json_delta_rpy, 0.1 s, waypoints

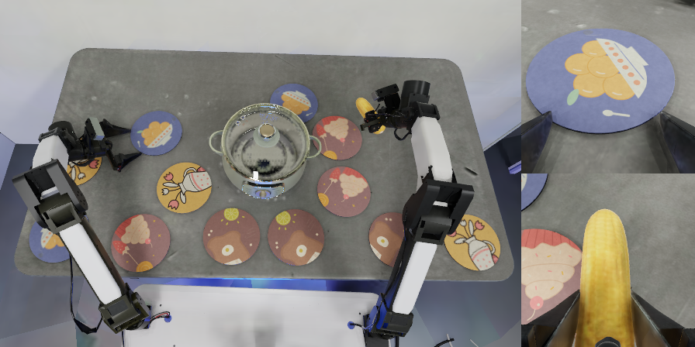R 573 -317 79, 50 23 -84, 41 -91 -1, 37. L 488 407 12, 45 -76 -47, -86 -51 0, 88. Camera 10 30 944, 39 -2 -92, 3 -100 3

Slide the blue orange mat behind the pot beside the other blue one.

{"right": {"position": {"x": -10.2, "y": 20.3, "z": -1.9}, "rotation": {"roll": 0.6, "pitch": -0.4, "yaw": 5.3}, "grip": 0.34}, "left": {"position": {"x": 0.6, "y": 9.1, "z": 4.3}, "rotation": {"roll": -1.6, "pitch": -0.9, "yaw": -0.5}}}
